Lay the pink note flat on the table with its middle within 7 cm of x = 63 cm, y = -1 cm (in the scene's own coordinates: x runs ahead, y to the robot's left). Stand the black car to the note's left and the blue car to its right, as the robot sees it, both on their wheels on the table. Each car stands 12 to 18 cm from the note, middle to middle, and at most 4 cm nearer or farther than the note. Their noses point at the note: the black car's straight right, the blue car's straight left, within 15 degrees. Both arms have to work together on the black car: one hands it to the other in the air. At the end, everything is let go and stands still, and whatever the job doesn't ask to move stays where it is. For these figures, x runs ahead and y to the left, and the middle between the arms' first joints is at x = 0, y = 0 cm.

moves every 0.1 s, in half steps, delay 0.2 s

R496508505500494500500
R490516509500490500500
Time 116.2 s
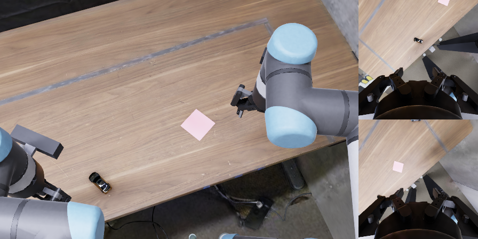C566 R548713341499600497592499460085 L430710299501600500591499460085

R471550526500468500500
R455580541500450500500
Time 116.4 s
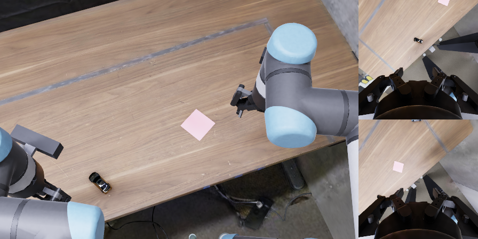C566 R547713342499600498593500463085 L430710299501600500591499460085

R441610555500432500500
R437618560500428500500
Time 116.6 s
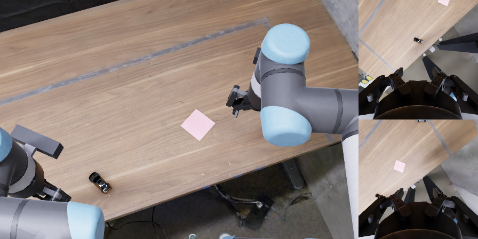C566 R543720346500600498597500477085 L430710299501600500591499460085

R433624560500424500500
R433624560500422500500
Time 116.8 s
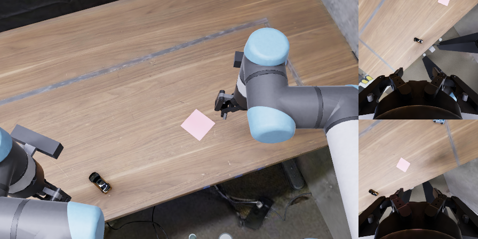C566 R538730352500600499600500499085 L430710299501600500591499460085

R433624558500422500500
R433624558500424500500
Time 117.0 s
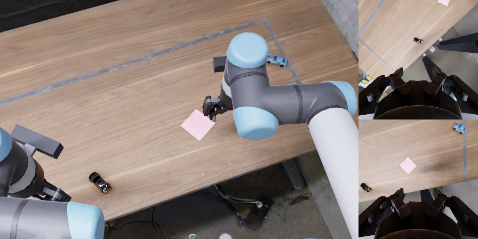C566 R532741358500600499597500524085 L430710299501600500591499460085

R437626555500428500500
R443626551500434500500
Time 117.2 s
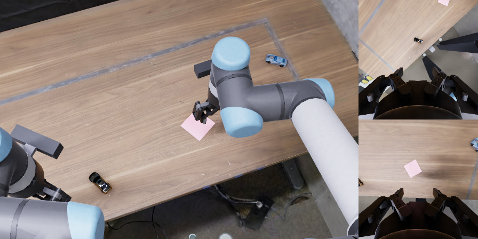C566 R525752364500600500588500547085 L430710299501600500591499460085

R459604536500452500500
R470582523498468499500
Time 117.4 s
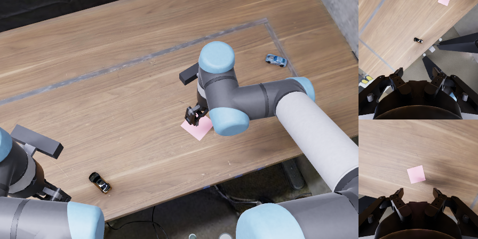C566 R520764369500600500576500565085 L430710299501600500591499460085

R486544508498486499500
R493522502498492499500
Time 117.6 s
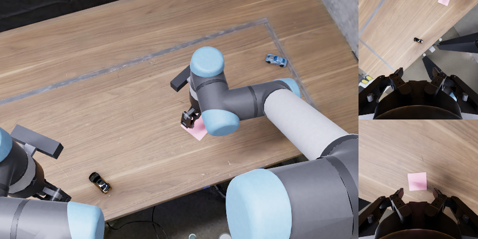C566 R517771372500600501568500573085 L430710299501600500591499460085

hold
hold
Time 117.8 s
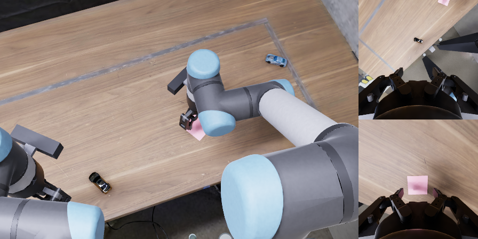C566 R516774373500600500566500575085 L430710299501600500591499460085

hold
hold
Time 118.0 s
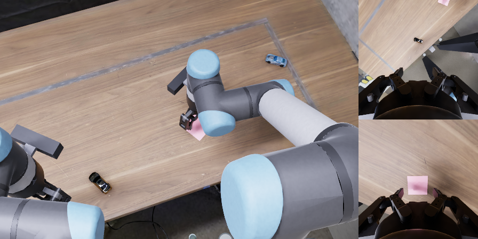C566 R516774373500600500566500575085 L430710299501600500591499460085

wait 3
R501510496
R502518494
R502538494
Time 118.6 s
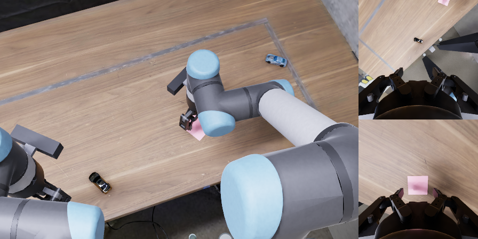C566 R516774372500600500566500576085 L430710299501600500591499460085

R501552496
R501552498
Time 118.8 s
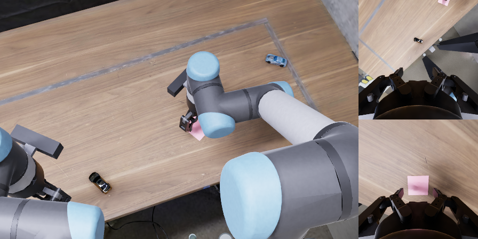C566 R516777372500600500565500576085 L430710299501600500591499460085

R501542498
R501522498
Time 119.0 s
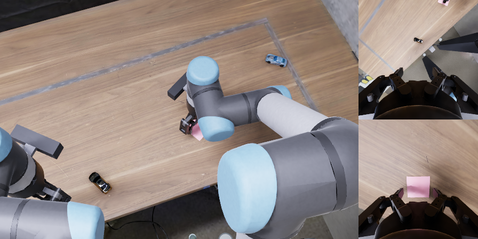C566 R516782372500600500565500576085 L430710299501600500591499460085

R501512498
hold
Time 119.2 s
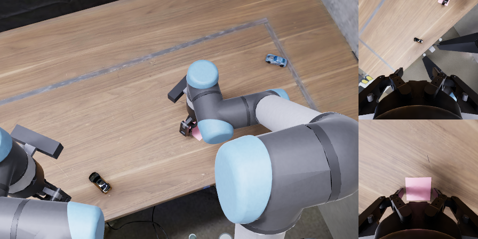C566 R516785372500600500565500576085 L430710299501600500591499460085

hold
hold
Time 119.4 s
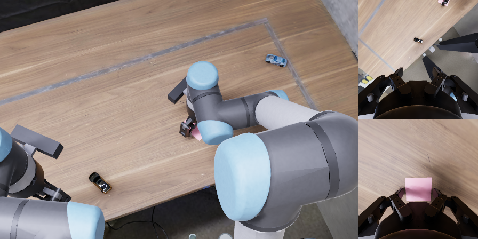C566 R516785372500600500565500576085 L430710299501600500591499460085

hold
R502500501500500500492
R501500503500500500492
R502500501500500500489
hold
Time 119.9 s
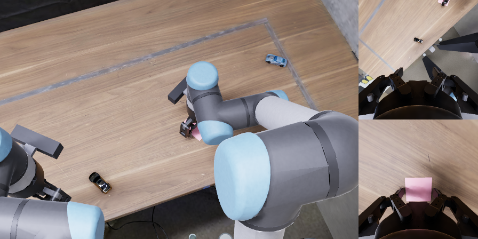C566 R516785372500600500565500576077 L430710299501600500591499460085

R502500501500502500494
hold
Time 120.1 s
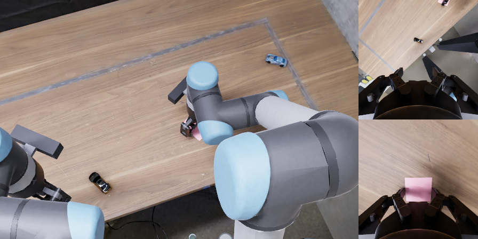C566 R517785372500600500565500576074 L430710299501600500591499460085

R499498502499500502494
R503492499
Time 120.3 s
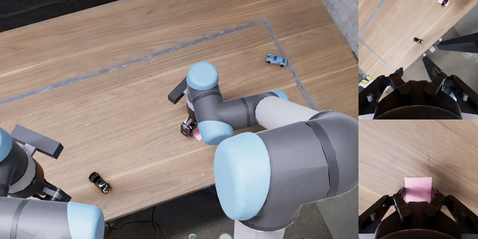C566 R517785372500600500566500575072 L430710299501600500591499460085

R503494499500500500494
R503486499500500500494
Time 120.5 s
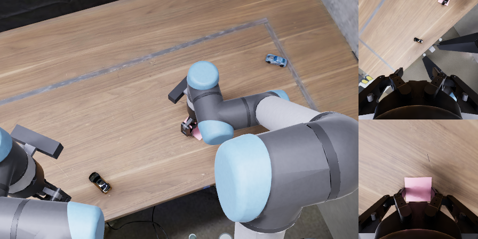C566 R517785372500600500565501576072 L430710299501600500591499460085

R501488498500500500490
R501484498
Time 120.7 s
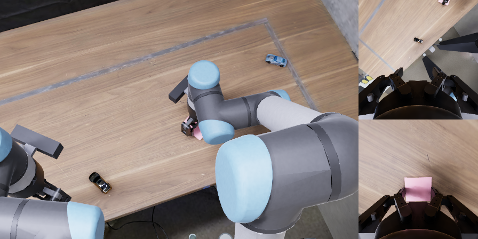C566 R517784372500600500566500575072 L430710299501600500591499460085

R500486500
R500490500
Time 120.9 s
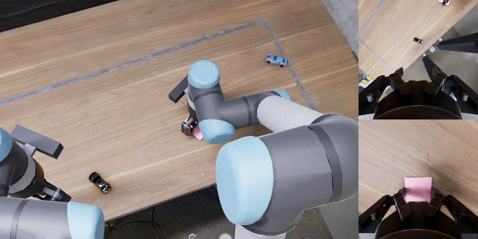C566 R517783371500600500565500576072 L430710299501600500591499460085

R499494502
R501494503
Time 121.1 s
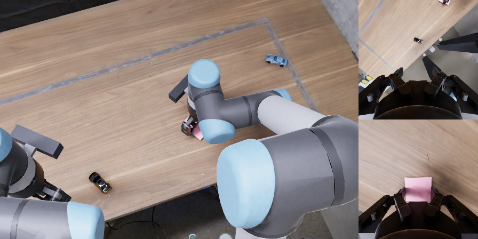C566 R517782371500600500565501576072 L430710299501600500591499460085

R500494504
R499494504
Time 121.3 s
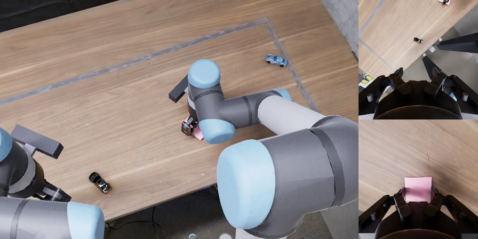C566 R517782371500600500565501576072 L430710299501600500591499460085

hold
hold
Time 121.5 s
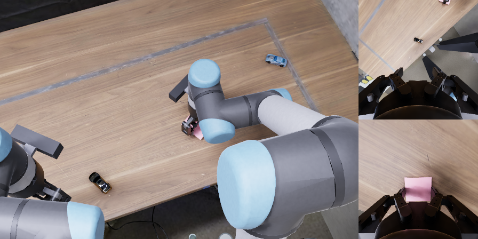C566 R517782371500600500565500576072 L430710299501600500591499460085

hold
R500494500
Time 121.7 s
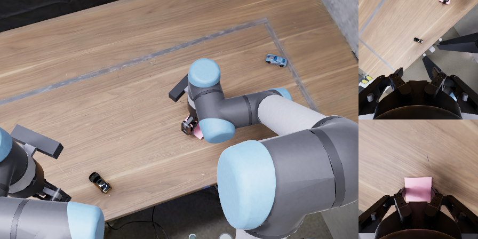C566 R517781371500600500566500576072 L430710299501600500591499460085

R500488500
R487472506500494500490
R476462512500486500490
R434464529500462500490
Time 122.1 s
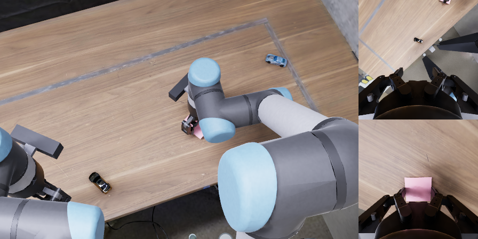C566 R517779371500600500565500576072 L430710299501600500591499460085

R402476540500442500490
R370490552500424500490
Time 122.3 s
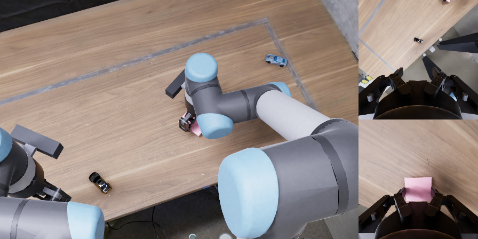C566 R513775374500600500558500581072 L430710299501600500591499460085

R365500554500420500490
R360504555500418500490
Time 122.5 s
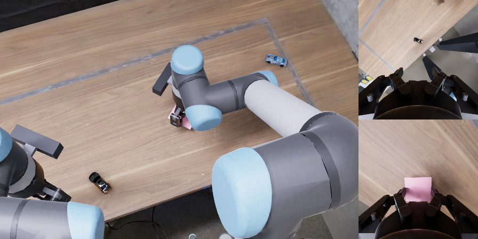C566 R501774379500600500538500593072 L430710299501600500591499460085

R362506555500418500490
R375510549498428499490
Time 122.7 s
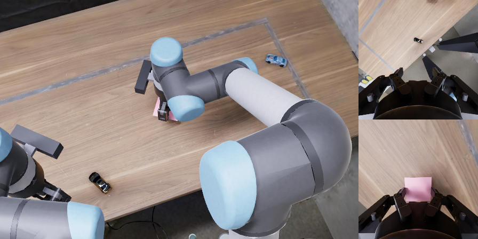C566 R488774384499600500512500599072 L430710299501600500591499460085

R388518544498436499490
R426536526498458499490
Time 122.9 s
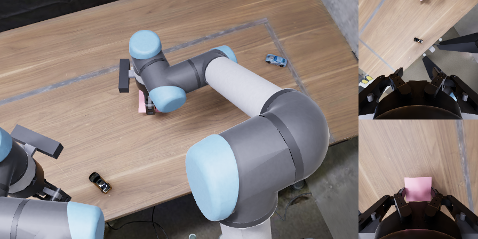C566 R476774389499600500487500599072 L430710299501600500591499460085

R456550516500472500490
R486552503500490500490
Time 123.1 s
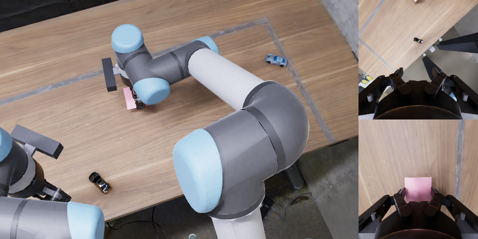C566 R467775393499600500471500596072 L430710299501600500591499460085

R491546501
R499532497498500499514
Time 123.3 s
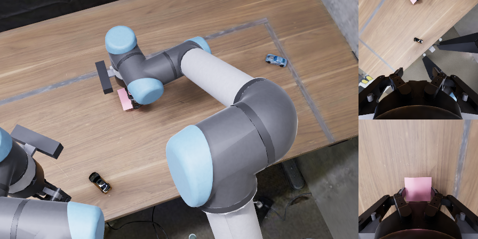C566 R465780393499600500467500594072 L430710299501600500591499460085

R499522497499500497513
R501512498498500499513
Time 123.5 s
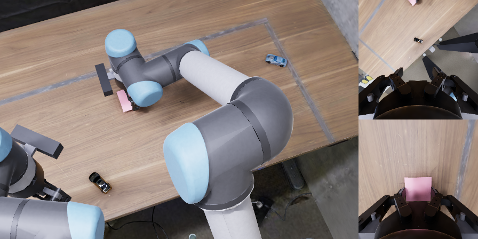C566 R465783394499600500467500594072 L430710299501600500591499460085

R499510497500500500506
R499508497
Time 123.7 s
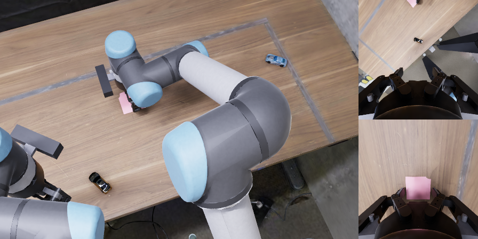C566 R465783393500600500467500594085 L430710299501600500591499460085

R501508498
R501508498
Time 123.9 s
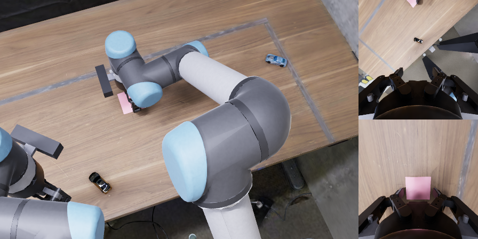C566 R465783393499600500467500594085 L430710299501600500591499460085

R501506498
hold
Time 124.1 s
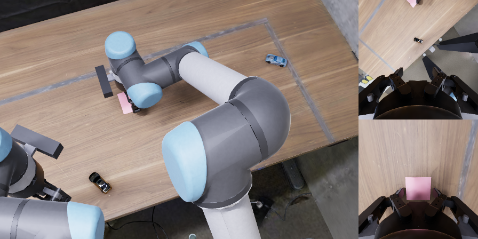C566 R465784393500600500467500594085 L430710299501600500591499460085

hold
hold
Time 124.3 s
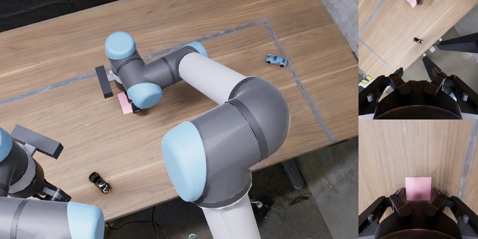C566 R465784393500600500467500594085 L430710299501600500591499460085

L503508503503494499500
L509518505505488498500
R500496500 L528556517514464497500
R500492500 L543586527524444494500
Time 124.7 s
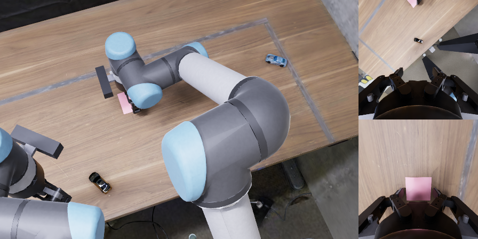C566 R465784393500600500467500594085 L431711300501600501593499463085

R500466500 L556614538532424495500
R499440502 L559620541535418498500
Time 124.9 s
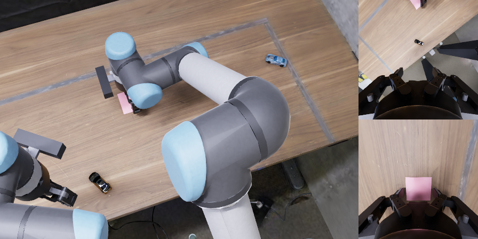C566 R465784393500600500467500594085 L435719302502600508598500479085

R511422506 L561628542537414505500
R522422510500504500500 L561628542537414510500
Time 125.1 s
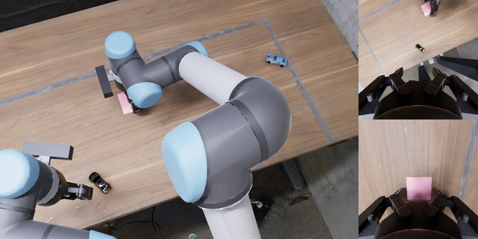C566 R465780393500600499467501594085 L440730305499598519600500505085

R566440523500512500500 L557626541536416513500
R601458533502518501500 L555624542530418516500
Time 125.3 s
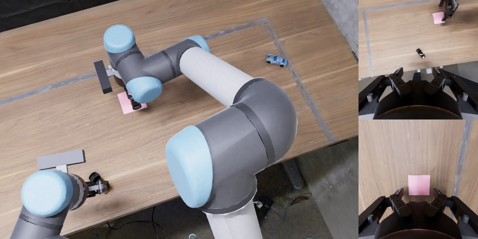C566 R467774393500600499467501594085 L446743309490595529595501532085

R634476541502522501500 L539616538522434515500
R640482543502524501500 L523606534516450514500
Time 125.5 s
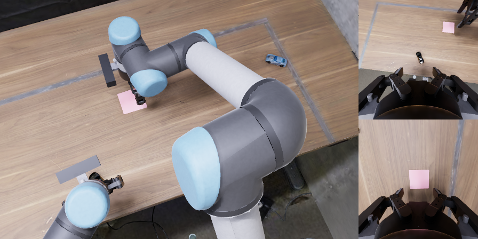C566 R476771396500600499472501596085 L451754313477591534583500556085

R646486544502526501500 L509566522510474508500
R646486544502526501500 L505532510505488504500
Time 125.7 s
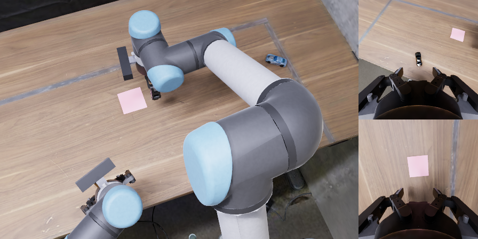C566 R488770399500600499480501598085 L453764316467588534571500570085

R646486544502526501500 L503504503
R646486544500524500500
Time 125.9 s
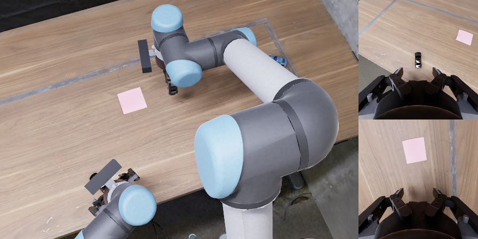C566 R502769403500600499488501599085 L454768318463587534568500574085

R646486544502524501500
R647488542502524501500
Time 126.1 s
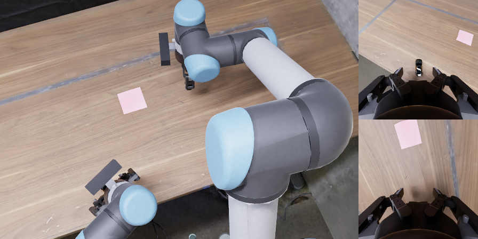C566 R515769407500600499496501600085 L454769318463587534568500574085

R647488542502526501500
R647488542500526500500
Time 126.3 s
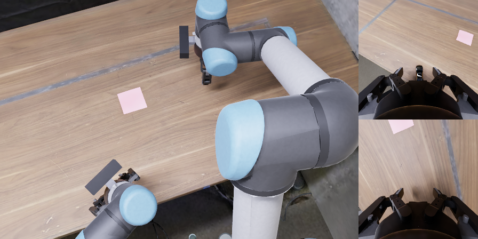C566 R529768411500600499504501600085 L454769318463587534568500574085

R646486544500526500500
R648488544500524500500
